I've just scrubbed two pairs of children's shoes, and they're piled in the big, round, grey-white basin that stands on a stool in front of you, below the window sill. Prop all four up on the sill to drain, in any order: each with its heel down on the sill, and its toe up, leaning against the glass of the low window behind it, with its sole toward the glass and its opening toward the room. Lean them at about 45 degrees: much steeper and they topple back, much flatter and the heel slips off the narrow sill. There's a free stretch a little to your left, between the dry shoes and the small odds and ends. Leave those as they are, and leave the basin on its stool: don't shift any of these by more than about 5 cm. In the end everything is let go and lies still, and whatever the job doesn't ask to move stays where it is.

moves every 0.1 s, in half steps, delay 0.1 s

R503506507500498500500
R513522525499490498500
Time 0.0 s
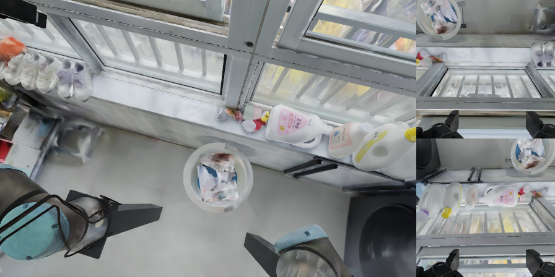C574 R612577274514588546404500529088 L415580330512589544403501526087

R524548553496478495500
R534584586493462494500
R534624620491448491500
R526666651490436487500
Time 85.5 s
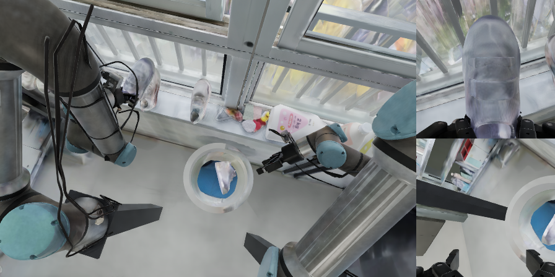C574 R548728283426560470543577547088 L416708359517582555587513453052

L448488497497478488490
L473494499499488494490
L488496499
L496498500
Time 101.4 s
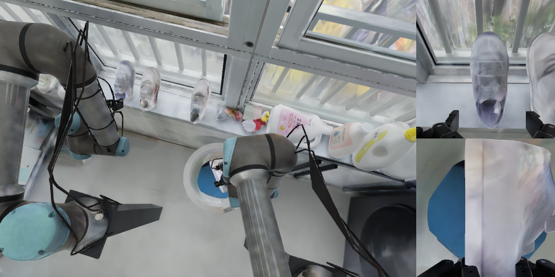C574 R519832279490599493591512541042 L388739368516573566597502475087

R456430533528436523490
R452424535531430521490
R450416536534426522490
R448410536538422520490
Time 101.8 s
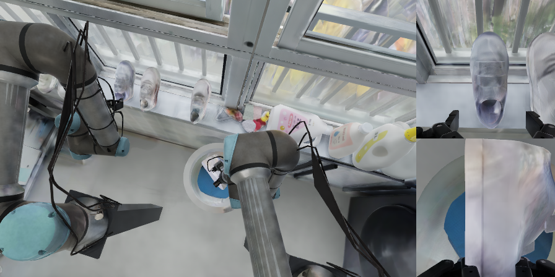C574 R514825283482598500576513564042 L388739368516573566597502475087

R446404535542418521490
R446398535546416519490
R445392534548414518490
R446386531550412515490
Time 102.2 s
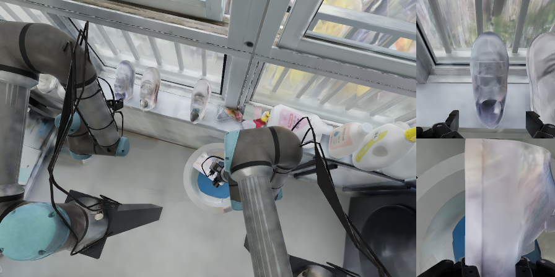C574 R508814287473596509549506587042 L388739368516573566597502475087

R445382529554412513490
R446378526558412511490
R447376524559412509490
R448376521561414508490
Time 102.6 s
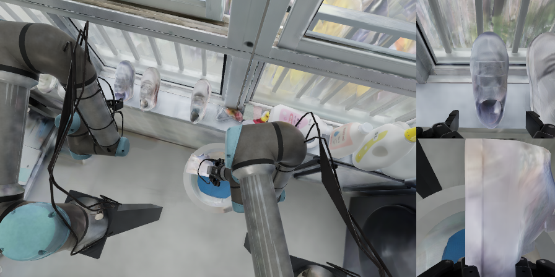C574 R501800291462591517515487598042 L388739369516573566597502475087

R451374518562416505490
R452374515563420504490
R454376510564422502490
R457378506564426500490
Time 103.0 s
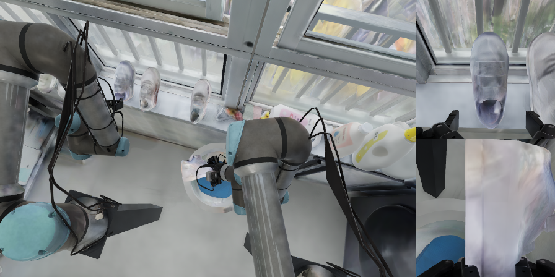C574 R495786294452584525481463591042 L388739369516573566597502475087

R460382503564430500490
R463386501561434499490
R465392500558440498490
R468400497556444497490
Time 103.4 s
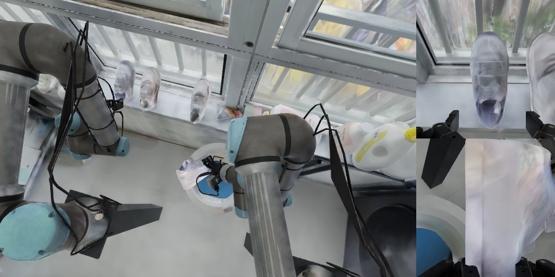C574 R491772294444577530457442569042 L388739369516573566597502475087

R472408495551450497490
R475418494547456497490
R480426494540462497490
R482438495533468496490
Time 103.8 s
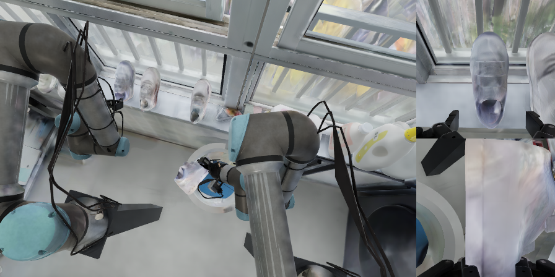C574 R487761294438571534444430544042 L388739369516573566597502475087

R487450495527476497490
R489464496519482498490
R494476496513490499490
R495486498506494499490
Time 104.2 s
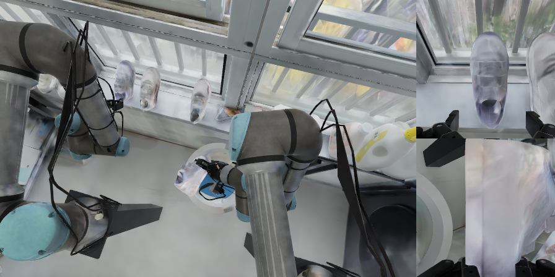C574 R485755294435568535439426529042 L388739369516573566597502475087

R497492497
R497494499
R498496496
R498496496
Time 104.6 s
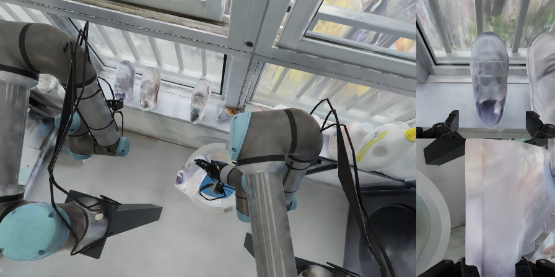C574 R485754294435567535438426526042 L388739369516573566597502475087

hold
hold
hold
hold
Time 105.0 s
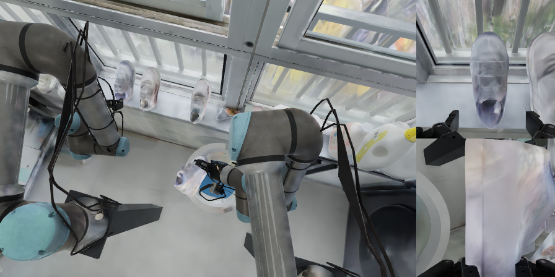C574 R485753293435567535438426526042 L388739369516573566597502475087

hold
L531504491496506495500
L606518459482518484500
L711532403459536468500
L697530407461534472500
L769534337438548460500
L708524363449538470500
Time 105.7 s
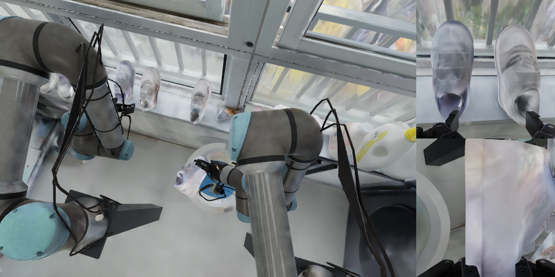C574 R485753293435567535438426526042 L406742361530578556593489465087

L758518283426548463500
L695510320441538472500
L725496239416546470500
L664492290434536479500
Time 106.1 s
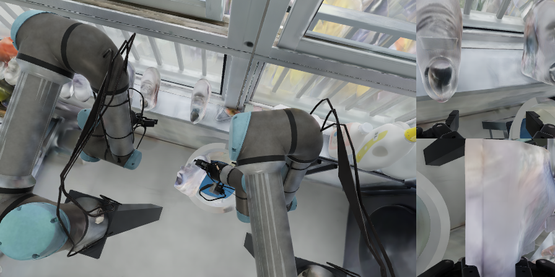C574 R485753293435567535438426526042 L434744341549583528583466455087

L672474225415542481500
L621476286433530488500
L615460244422534491500
L578466307441524496500
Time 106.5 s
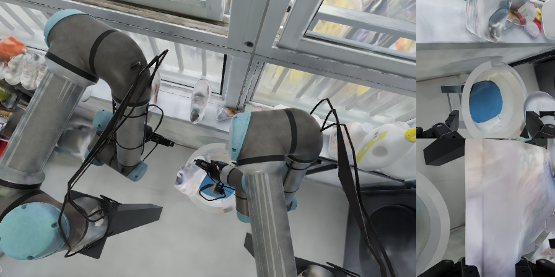C574 R485753293435567535438426526042 L455743312558581493572446456087

L566456295436526500500
L547458327446520502500
L530468372460516503500
L517478416473510503500
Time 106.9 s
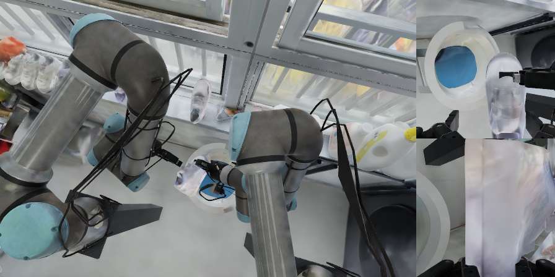C574 R485753293435567535438426526042 L464738288557576467567435464087

L507488453486506502500
L503494477492502501500
L501496488
L499498494
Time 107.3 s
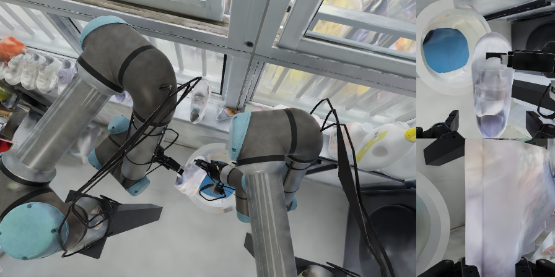C574 R485753293435567535438426526042 L465736281555573459566432468087

L500498496
hold
hold
hold
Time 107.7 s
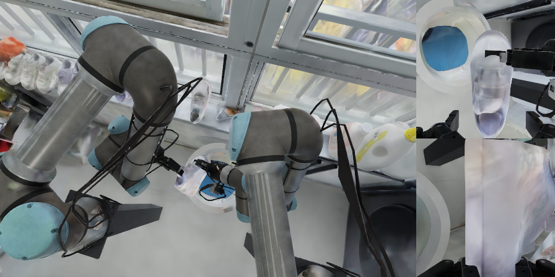C574 R485753293435567535438426526042 L465736280555573458566432469087

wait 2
L514518496502502499500
L543552478503502497500
L568586456504504494500
L572594446503504492500
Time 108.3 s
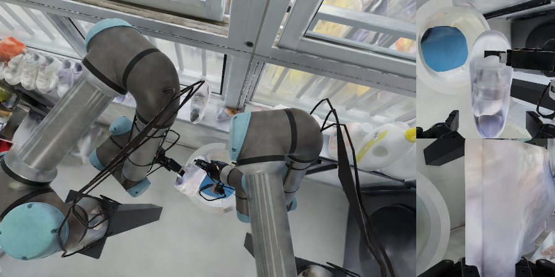C574 R485753293435567535438426526042 L467738279555573459566432468087

L556574453503504492500
L535550467
L520528480
L508516490
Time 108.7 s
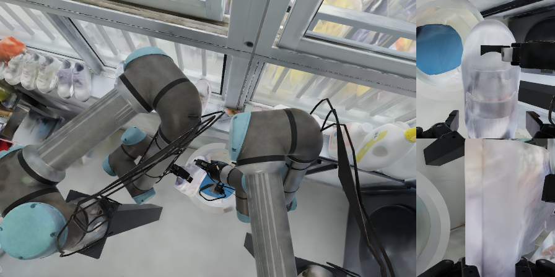C574 R485753293435567535438426526042 L474747274556571459563430466087

L505508496
L501506497
hold
hold
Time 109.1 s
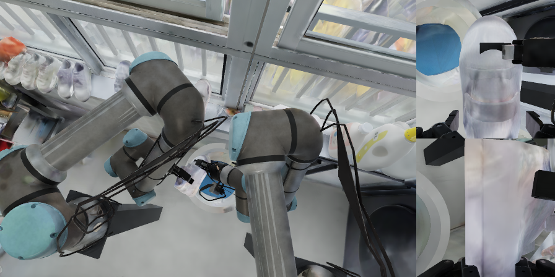C574 R485753293435567535438426526041 L475748273557571459563430466087

hold
hold
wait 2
L500498500499500503460
L500498500500500500460
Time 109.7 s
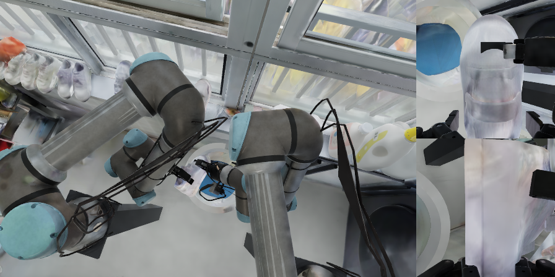C574 R485753293435567535438426526041 L475748273557571459563430466087

L500498500500500500460
hold
L502498499500500500460
L502498499500500500460
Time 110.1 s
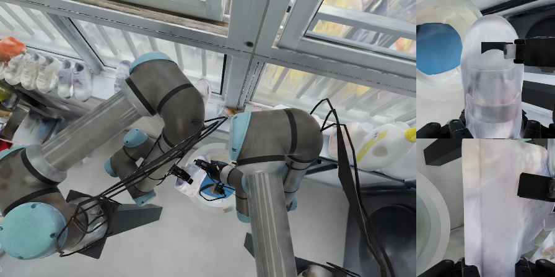C574 R485753293435567535438426526041 L475748273556571459563430466061

L500500500500500500460
L500500500500500500460
L500502500500500500460
R498500501501500502540
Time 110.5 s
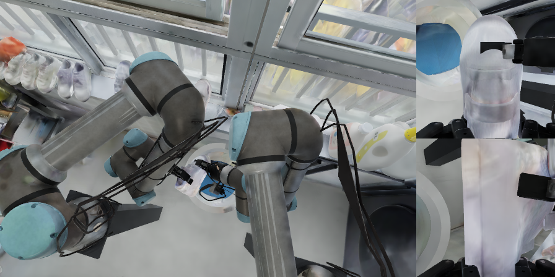C574 R485753293435567535438426526041 L475748273556571459563430466058

R500500500501500502540
R500500500501500502540
R500500500500500500540
R500498500500500500540
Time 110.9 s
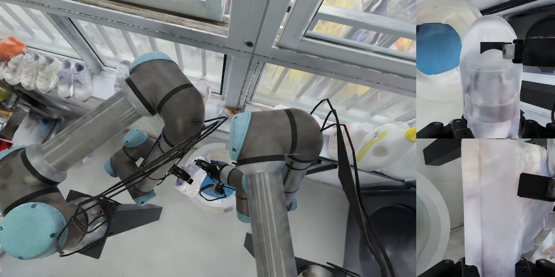C574 R485753293434567535438426526049 L475748273557571459563430466058

R501502502499500498531
R503502501499500498516
R503502501499500498507
R501500502500500500507
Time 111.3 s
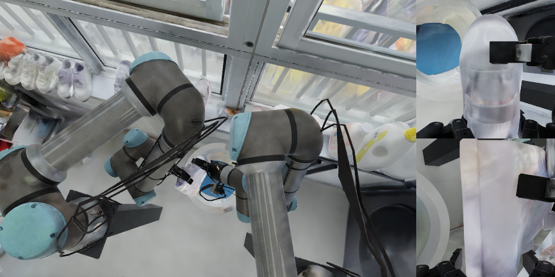C574 R485753293434567535438426526082 L475748273557571459563430466058

hold
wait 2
R520482491
R563444469500500500500
R600402449
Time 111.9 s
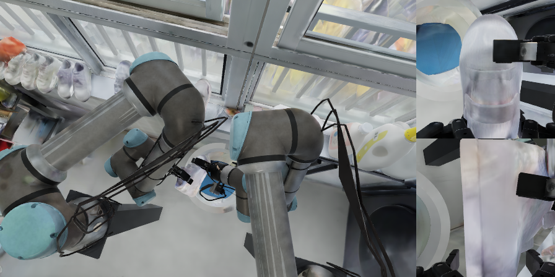C574 R486753293434567535438426526088 L475748273556571459563430466058

R605388442
R582408452
R553436467
R527464481
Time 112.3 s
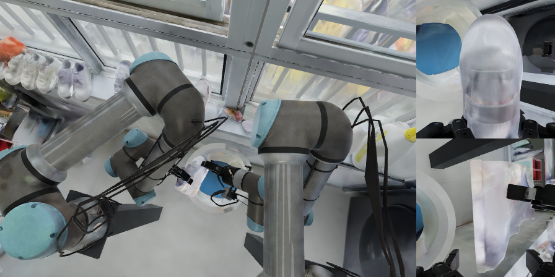C574 R497742287435567535438426526088 L475748273556571459563430466058

R513482490
R506492495
R503496497
hold
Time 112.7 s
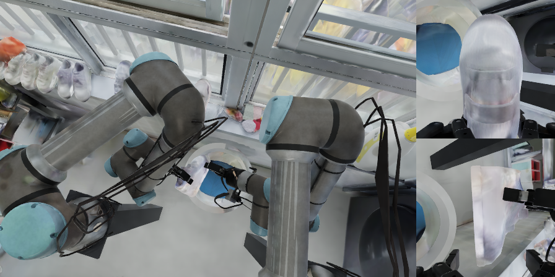C574 R499738286435567535438426526088 L475748273556571459563430466058

hold
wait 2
L493494523506496504490
L466482581522488510490
L422462649542478521490
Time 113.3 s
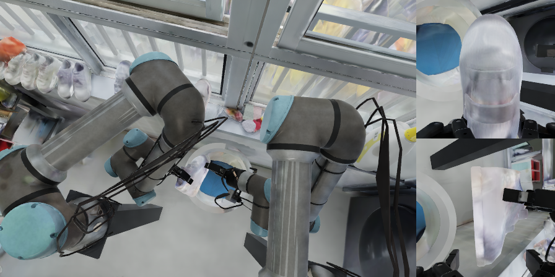C574 R500738285435567535438426526088 L475748274556572459563431466058

L366442700559470533490
L379450670549474531490
L351442666549474535490
L365448629538480531490
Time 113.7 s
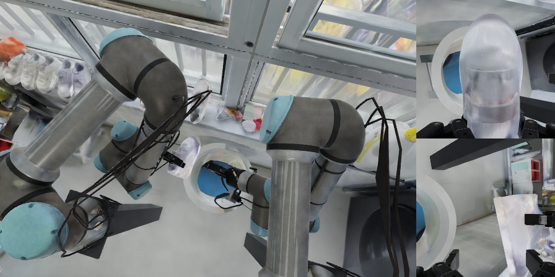C574 R500738286434567535438426526088 L464743293552583480573445460058

L396462591528486523490
L429474556518492516490
L458486530509496509490
L478494514504498505490
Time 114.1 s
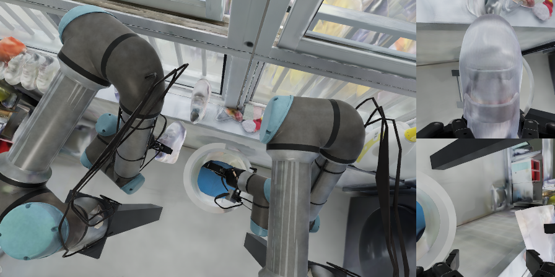C574 R500738286435567535438426526088 L451738305544590494581458459058

L489498505
L495500502
hold
hold
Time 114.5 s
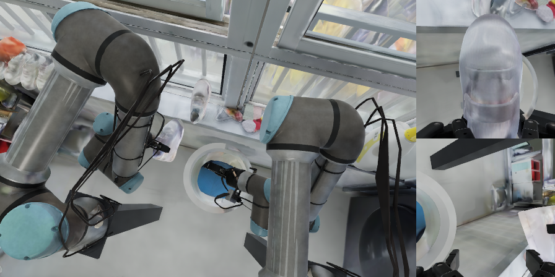C574 R500738286435567535438426526088 L449737307543590496582460459058

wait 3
L500506511503498503490
L501522541509494511490
L499542586520488520490
L500558636531482530490
